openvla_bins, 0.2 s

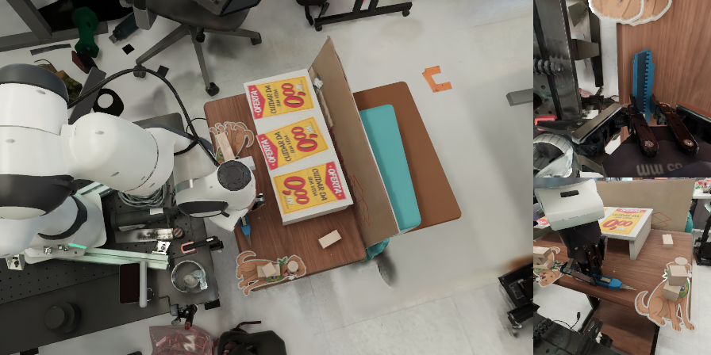R -73 99 1171, -1 30 95, 97 -24 9, 25. Camera 1159, 1 -30 -95

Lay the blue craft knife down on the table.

128 127 127 128 128 128 158
